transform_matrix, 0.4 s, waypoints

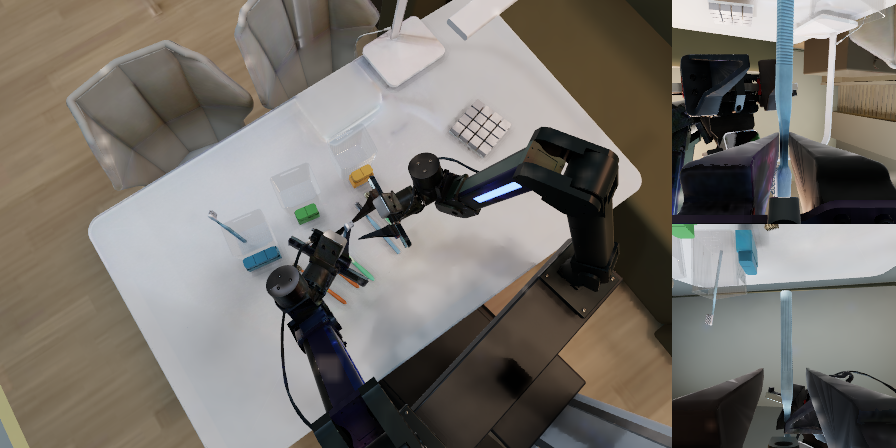R 373 26 224, 25 94 -24, -96 27 3, 36. L 381 58 284, 30 -92 -26, 95 32 -2, 6. Camera 285 172 1032, 16 -14 -98, -67 -74 0
right matrix: -0.094 -0.964 0.250 0.373 -0.225 0.265 0.938 0.026 -0.970 0.032 -0.242 0.224; gripper: 0.036
left matrix: -0.103 0.948 0.300 0.381 0.240 0.317 -0.918 0.058 -0.965 -0.023 -0.261 0.284; gripper: 0.006

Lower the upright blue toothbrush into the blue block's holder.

right matrix: -0.451 -0.829 0.331 0.357 -0.371 0.511 0.776 -0.023 -0.812 0.227 -0.538 0.176
left matrix: -0.200 0.820 0.536 0.448 0.231 0.572 -0.787 0.103 -0.952 -0.034 -0.304 0.284; gripper: 0.000
